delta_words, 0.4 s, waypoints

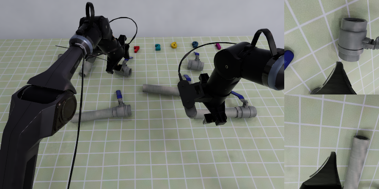R 169 451 297, -3 99 15, -15 -16 98, 69. L -83 470 523, 23 92 31, 32 -37 87, 53. Camera 551, -2 78 62, 100 2 0

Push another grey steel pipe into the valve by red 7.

R right 0 tipaway 0 open 1 L right 14 down 55 away 14 tipnear 1 cw 1 open 1
